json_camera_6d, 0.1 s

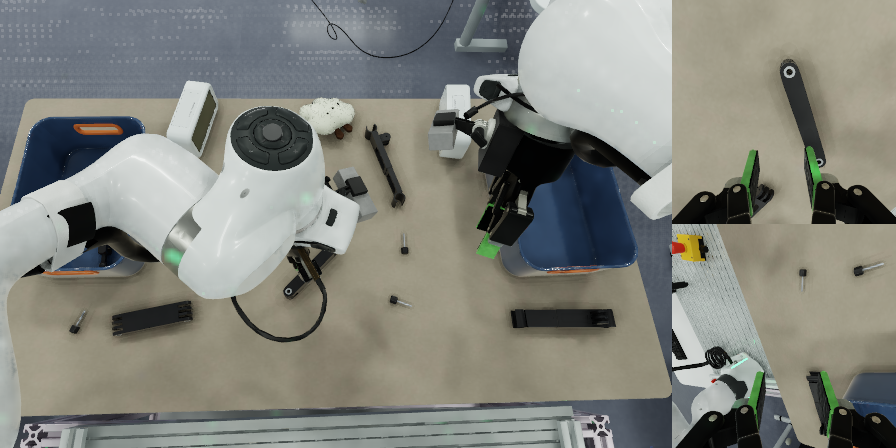R 208 17 548, -16 75 65, 28 -59 75, 51. L -69 47 655, -4 33 94, 49 83 -26, 44. Camera 717, 3 -33 -94
{"right": {"position": [0.208, 0.017, 0.548], "rotation": [-0.946, -0.302, 0.115, 0.281, -0.593, 0.755], "gripper": 0.051}, "left": {"position": [-0.069, 0.047, 0.655], "rotation": [0.871, -0.451, 0.195, 0.489, 0.831, -0.265], "gripper": 0.044}}

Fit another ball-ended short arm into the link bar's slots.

{"right": {"position": [0.208, 0.018, 0.548], "rotation": [-0.947, -0.301, 0.115, 0.281, -0.593, 0.755], "gripper": 0.051}, "left": {"position": [-0.130, 0.059, 0.647], "rotation": [0.984, -0.158, 0.085, 0.178, 0.929, -0.324], "gripper": 0.045}}
